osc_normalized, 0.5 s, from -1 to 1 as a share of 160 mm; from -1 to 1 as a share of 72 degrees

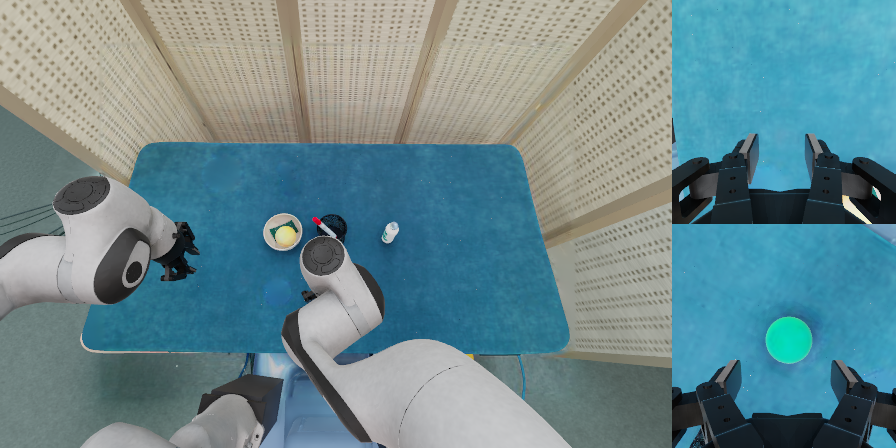R 361 33 119, -1 -3 -100, -60 80 -1, 68. L 373 371 214, -3 0 -100, 99 12 -3, 36. Camera 249 7 894, 36 4 -93, 13 -99 1

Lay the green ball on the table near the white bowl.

[0.002, 0.002, 0.003, 0.001, 0.000, 0.006, -0.60, 0.000, 0.002, 0.001, 0.000, 0.000, 0.000, 0.16]
